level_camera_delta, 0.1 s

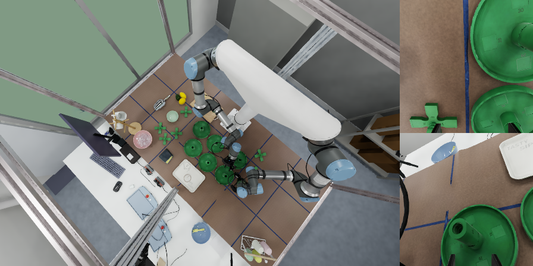R 279 1366 -121, -14 74 -66, -65 44 62, 52. L 410 1371 -196, 27 92 27, -72 1 69, 88. Camera 1503, 0 98 17, 100 0 0

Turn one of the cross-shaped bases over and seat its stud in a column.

R515388491491524443536 L614492520479500521499
